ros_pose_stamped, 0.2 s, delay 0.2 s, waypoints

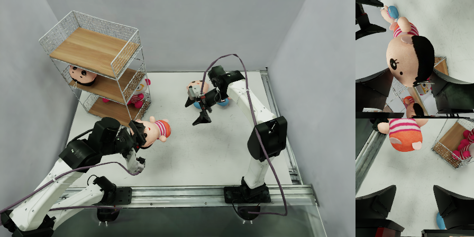R 301 -59 229, -23 84 -50, 94 32 10, 86. L 187 149 266, 41 -64 -65, -38 53 -76, 77. Camera -156 7 968, 51 -1 -86, -1 -100 0
right_pose: {position: {x: 0.3008, y: -0.0593, z: 0.2288}, orientation: {x: -0.483, y: -0.717, z: -0.327, w: 0.381}}
right_gripper: {position: 0.0862}
left_pose: {position: {x: 0.1870, y: 0.1489, z: 0.2661}, orientation: {x: -0.269, y: 0.868, z: -0.403, w: 0.109}}
left_gripper: {position: 0.0773}

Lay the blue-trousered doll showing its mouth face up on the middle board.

right_pose: {position: {x: 0.3274, y: -0.0815, z: 0.2168}, orientation: {x: -0.587, y: -0.671, z: -0.302, w: 0.337}}
left_pose: {position: {x: 0.1744, y: 0.2091, z: 0.3026}, orientation: {x: -0.355, y: 0.853, z: -0.351, w: 0.152}}
left_gripper: {position: 0.0359}
